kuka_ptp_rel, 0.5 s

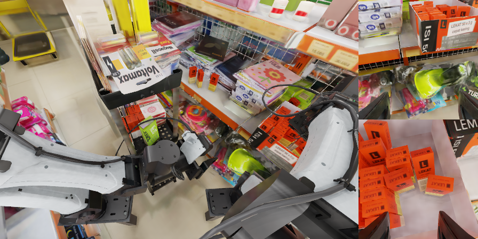R joints -50 51 47 -47 7 14, 149 -438 174, 31 -56 -77, -90 -43 -6, 44. L joints -76 76 18 43 -12 -3, 122 -119 130, 43 -87 -26, -90 -44 -1, 65. Camera -83 -7 546, 62 -6 -78, -5 -100 3

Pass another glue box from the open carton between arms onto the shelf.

R: PTP_REL {A1 -10.26, A2 1.92, A3 -3.39, A4 6.75, A5 -1.92, A6 -2.60}
R: GRIP(45.1)
L: GRIP(66.3)
